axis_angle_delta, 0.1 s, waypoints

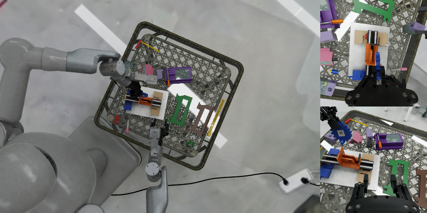R 455 -150 170, 70 53 -49, 65 -75 11, 44. L 484 15 200, 9 -43 -90, -76 -61 22, 8. Camera 414 -191 1491, 7 7 -99, 71 -70 0

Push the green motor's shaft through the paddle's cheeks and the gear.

right position: -0.1 -1.9 -1.3; rotation: 0.08 0.60 -0.80 2.3; gripper: 4.3
left position: 0.0 -0.6 -0.5; rotation: 0.91 -0.34 -0.25 3.7; gripper: 0.0
